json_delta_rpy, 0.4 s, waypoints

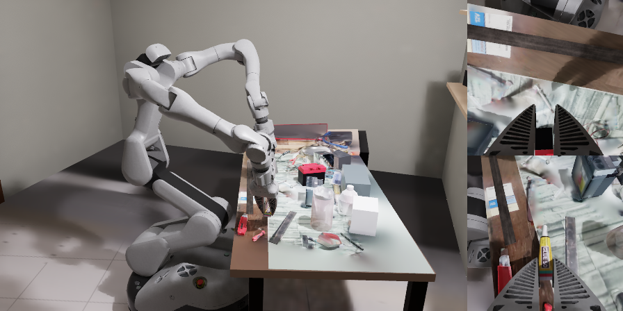R 598 -259 60, 0 41 -91, 100 -1 0, 26. L 519 125 77, 24 11 -96, -46 89 -2, 36. Camera 972 -1666 815, -32 88 -34, 94 34 0

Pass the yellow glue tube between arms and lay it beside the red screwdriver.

{"right": {"position": {"x": 9.1, "y": -17.2, "z": -14.6}, "rotation": {"roll": 0.5, "pitch": -0.4, "yaw": -3.0}, "grip": 0.00}, "left": {"position": {"x": 7.7, "y": -1.2, "z": -14.3}, "rotation": {"roll": 0.1, "pitch": 0.2, "yaw": 12.5}, "grip": 0.29}}
